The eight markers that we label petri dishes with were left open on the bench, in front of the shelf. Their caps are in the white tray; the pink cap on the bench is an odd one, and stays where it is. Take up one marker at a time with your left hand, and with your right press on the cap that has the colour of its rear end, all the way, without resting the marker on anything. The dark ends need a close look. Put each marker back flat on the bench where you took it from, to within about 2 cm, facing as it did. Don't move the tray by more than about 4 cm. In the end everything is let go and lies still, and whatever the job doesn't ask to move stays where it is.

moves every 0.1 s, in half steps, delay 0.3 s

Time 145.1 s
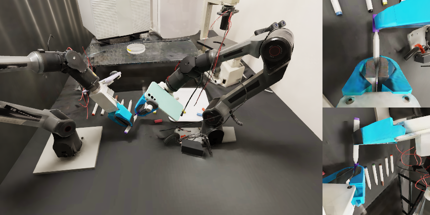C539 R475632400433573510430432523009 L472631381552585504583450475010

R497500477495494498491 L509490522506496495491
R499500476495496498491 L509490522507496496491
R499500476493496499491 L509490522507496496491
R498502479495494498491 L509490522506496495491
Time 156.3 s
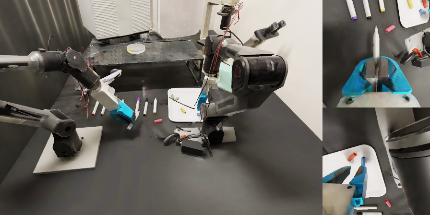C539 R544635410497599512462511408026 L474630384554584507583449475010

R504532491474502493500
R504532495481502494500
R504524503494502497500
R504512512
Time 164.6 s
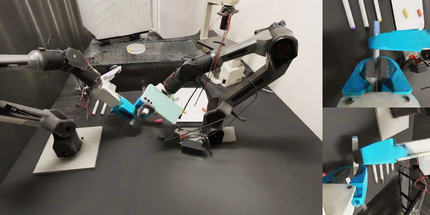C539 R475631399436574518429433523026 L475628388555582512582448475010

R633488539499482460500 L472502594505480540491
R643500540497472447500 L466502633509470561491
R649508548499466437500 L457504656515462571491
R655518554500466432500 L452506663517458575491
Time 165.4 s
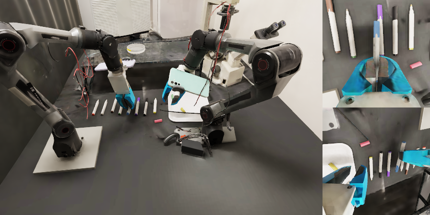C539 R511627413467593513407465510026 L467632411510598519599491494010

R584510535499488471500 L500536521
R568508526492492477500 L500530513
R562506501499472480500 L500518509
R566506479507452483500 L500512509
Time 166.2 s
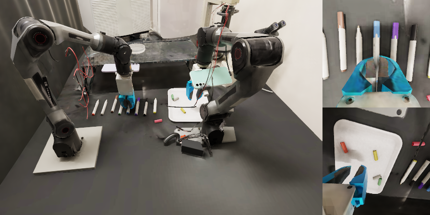C539 R540631423495598517402498480026 L463641420497598522600503501012

R524518481481482494500 L472428508502500499500
R513510486487494498500 L445410502
R507502492 L394440497500496500500
R503500494 L359476495
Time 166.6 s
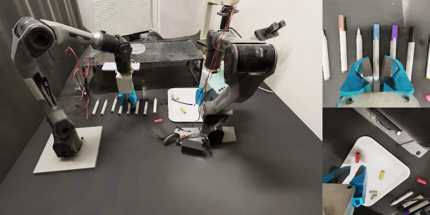C539 R548634417498599511415504447026 L463638422497597522600503500028

R504500495 L350508490498498501500
R504500495 L358524488
R504500495 L392526496500502500500
R503500496 L415524502
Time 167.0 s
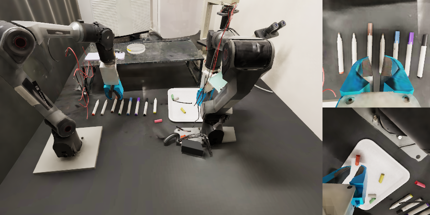C539 R549635417499600509416503446026 L446629422497597523600503504028

L444524505
L466524504
L485514506
L497506506
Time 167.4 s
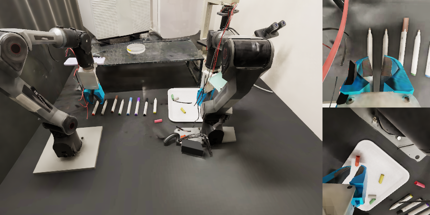C539 R549635416499600507416503446026 L427634420496598520600503505028

L501500506
L503500505
L502500504
hold
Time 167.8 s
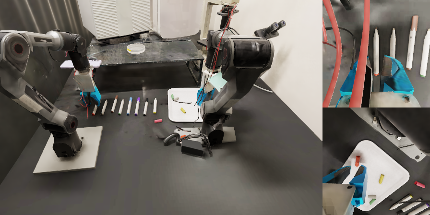C539 R549635416499600507416503446026 L424636420496598521600503504028

hold
hold
hold
hold
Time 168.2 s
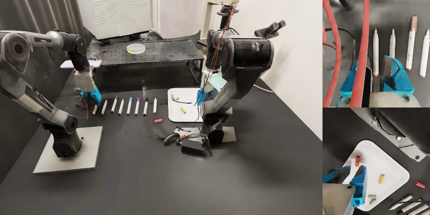C539 R549635416499600507416503446026 L424636420497598521600502504028

hold
R502502499497500499500 L498510501
R504506495 L497522499
R504514495488500499500 L497532499
R502520495484500499500 L498536501
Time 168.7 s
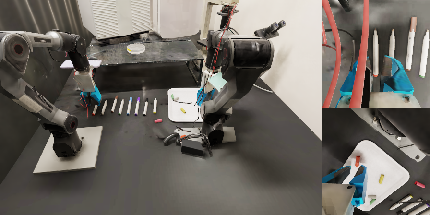C539 R549635416499600507416503446026 L424636420497598522600502503028

R501528497487500500500 L499532498
R500530500493500499500 L500528496
R500530500 L499520494
R498532496 L498514496
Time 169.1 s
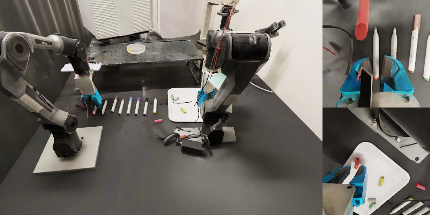C539 R550638415499600500416499446026 L424640420498597522600502503028

R497524495 L498510496
R497518495 L498508496
R500516491500500500474 L499508498498498501473
R500516491500500500474 L498510496498498501472
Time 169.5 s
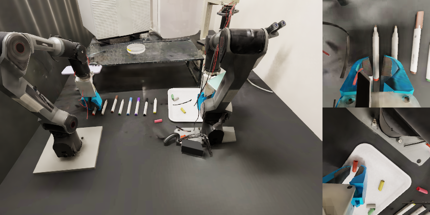C539 R550641415500600497416498446026 L424642420498597523600501503028

R499512494500500500487 L500508496497498499485
R498510496500502500491 L497506495498500501491
R499508494500502500491 L500506496498500501491
R499508494500500500491 L498504496498500501491
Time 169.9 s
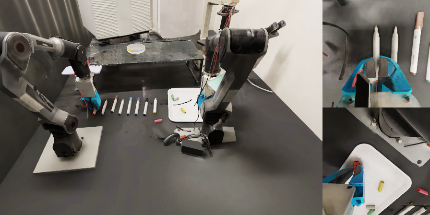C539 R550642415500600498416498446009 L424643420498597523600501504010

R498486505503500501491 L498480496
R499462519504500500491 L498454496
R476440553516512510491 L529432474495506491491
R453420588525524518491 L564414458497512481491
R395436571515544537491 L608430430497520468491
R345456541498558553491 L641450411495528455491
R313478505491570568491 L656468400495532448491
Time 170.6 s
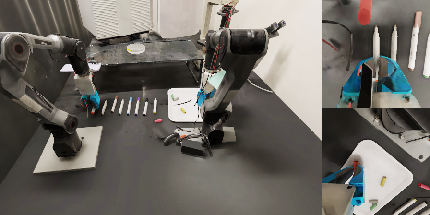C539 R549638420499600502415500448009 L425638418499598520600500504010

R300488490493576578491 L660480391495536444491
R301490478493574578491 L651484396495532448491
R305484478493572578491 L642484405497530452491
R325478468492560567491 L620480428503522462491
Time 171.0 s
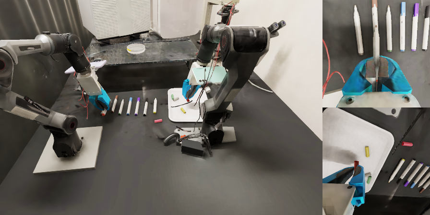C539 R527632426474596508405477477009 L445632404524596516597477492010

R344474460492550558491 L602480444505516470491
R376478457494534539491 L575480463507508478491
R403482456497522524491 L559480476505504484491
R432486466500514513491 L539480489503500489491
